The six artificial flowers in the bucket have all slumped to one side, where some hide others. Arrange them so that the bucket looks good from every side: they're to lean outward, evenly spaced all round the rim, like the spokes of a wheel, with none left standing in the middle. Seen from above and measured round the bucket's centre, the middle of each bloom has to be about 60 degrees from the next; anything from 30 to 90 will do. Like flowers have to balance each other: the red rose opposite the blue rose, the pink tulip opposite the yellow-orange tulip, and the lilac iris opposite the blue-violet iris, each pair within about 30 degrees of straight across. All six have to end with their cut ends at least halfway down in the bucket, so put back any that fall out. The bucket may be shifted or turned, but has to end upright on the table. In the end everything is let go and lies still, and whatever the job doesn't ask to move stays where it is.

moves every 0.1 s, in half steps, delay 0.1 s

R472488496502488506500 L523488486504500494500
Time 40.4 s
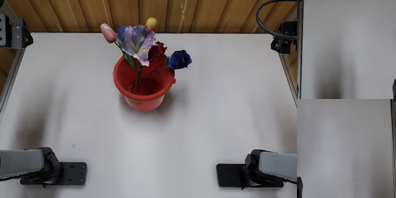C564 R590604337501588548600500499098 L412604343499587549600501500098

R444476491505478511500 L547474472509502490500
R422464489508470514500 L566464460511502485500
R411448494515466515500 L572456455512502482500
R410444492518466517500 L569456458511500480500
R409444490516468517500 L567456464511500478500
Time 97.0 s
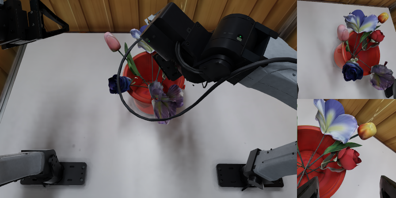C564 R517604335495569573584464540064 L448587333554569548584452476098

R499480546489542558500
R499482546492542560500
R499482550492542560500
R498482553494542559500
R499484555494542559500
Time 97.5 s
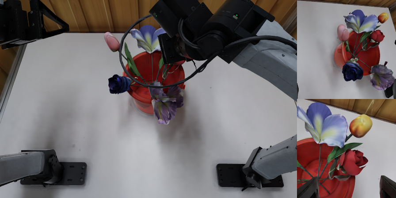C564 R520608343495576565598490519064 L448587333554569548584452476098

R497484555496542558500
R498484553497540555500
R498486548498536548500
R498486542499532544500
R497484529500522532500
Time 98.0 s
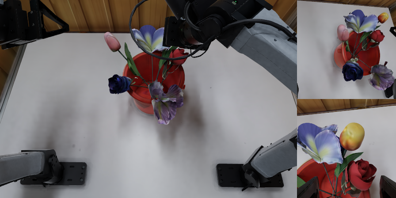C564 R521612352490578562599516496064 L448587333554569548584452476098

R495484526503520527500
R495484526504518524500
R499486529504518524500
R501486530504518524500
R501484530505518524500
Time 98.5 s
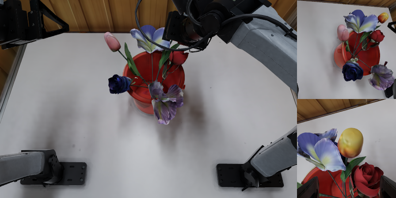C564 R521613355487579560595526486064 L448587333554569548584452476098

R501484528505518522500
R502484525506516519500
R500480522506512515500
R499478518507510512500
R498474516507508512500
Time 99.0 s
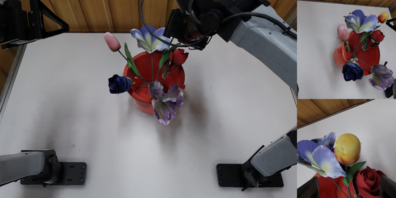C564 R522615358486579559593531480064 L448587333554569548584452476098

R498472516509508511500
R498472516509508511500
R500472515509508511500
R501474513508506508500
R501478508507504506500
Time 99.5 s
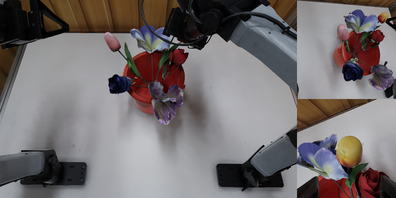C564 R522615359485578560592534478064 L448587333554569548584452476098

R499478507506502504500
R500480504506502504500
R500484504
R503492501
R503492501
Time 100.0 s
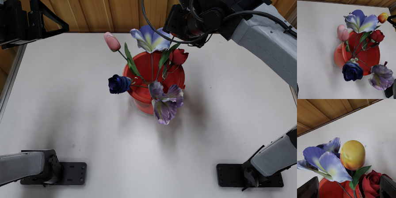C564 R521613360484577562590537478064 L448587333554569548584452476098

R503494501
R503494501
R502494499
R502496499
R502496499
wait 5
R499518513498500496500
R498534527497502493500
R499548533494502490500
R496552528493502488500
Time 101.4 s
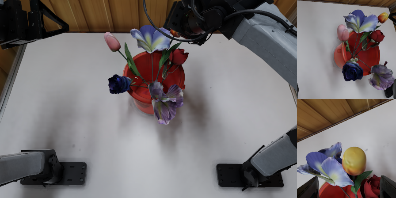C564 R522612362485575564590538477064 L448587333554569548584452476098

R493554525493500488500
R492548523494498492500
R494550522494498492500
R497554519492496490500
R495558515489496489500
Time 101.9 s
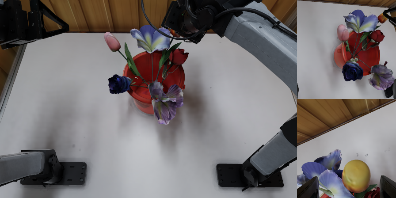C564 R521615366487575565589537475064 L448587333554569548584452476098

R496562512489496489500
R494562511489496489500
R495562509489496489500
R496564506487496488500
R497562503487496488500
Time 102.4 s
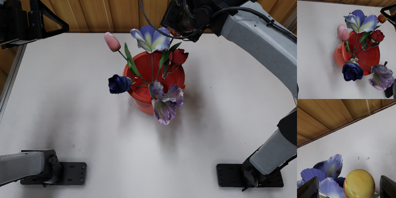C564 R521617369487574566589537475064 L448587333554569548584452476098

R498558501487496490500
R497552499489496489460
R497552499489496489460
R497552499489496489460
R499548498490496491470
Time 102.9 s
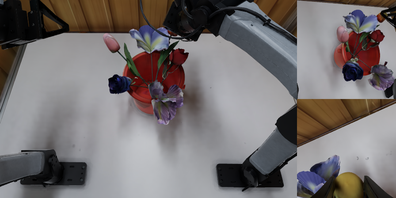C564 R521619370488575565590536475030 L448587333554569548584452476098

R498542496490496491472
R500536496491496493472
R500534496491496493473
R500534496491496493490
R500534496491496493490
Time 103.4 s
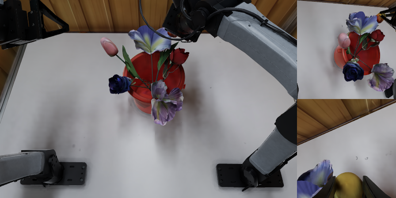C564 R521620370488575564590535475028 L448587333554569548584452476098

R500534496491498493490
R498532496491498493490
R500532496491498495490
R498532496491498495490
R498534496491498493490
R500534496491498493490
R505520507494492500490
R512508519496486506490
R520492533501480513490
R523472540505476517490
R525452546509472522490
R519436546513468527490
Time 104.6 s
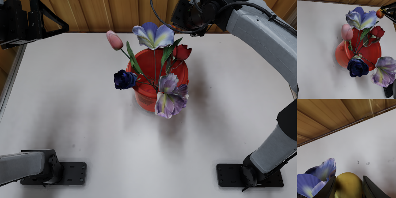C564 R526620376479575563589541481027 L448587333554569548584452476098

R511418547517466530490
R507402549520464533490
R506390545524462531490
R506384541526462531490
R508380518528470525490
